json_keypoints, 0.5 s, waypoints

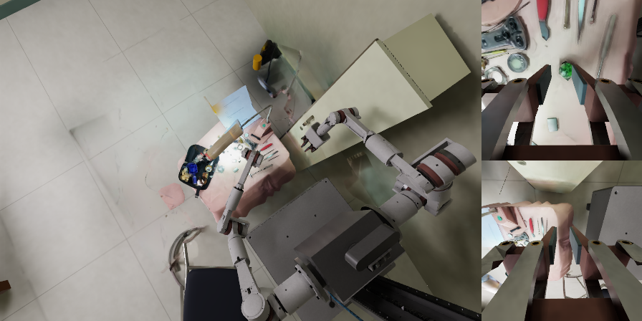R 409 -194 283, 1 9 -100, -100 0 -1, 19. L 539 1 37, 1 -21 -98, -100 -1 -1, 30. Camera 305 258 1436, 19 -14 -97, -57 -82 0
{"right": {"points": [408.0, -205.1, 402.5, 428.4, -194.1, 283.2, 389.1, -194.2, 282.9]}, "left": {"points": [538.0, 26.0, 154.7, 514.0, 0.8, 37.2, 563.8, 1.2, 37.5]}}

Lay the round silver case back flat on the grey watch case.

{"right": {"points": [408.2, -205.2, 402.5, 429.0, -194.2, 283.1, 388.9, -194.3, 282.8]}, "left": {"points": [570.6, 40.8, 191.5, 557.9, 8.1, 74.2, 604.8, 20.3, 75.8]}}
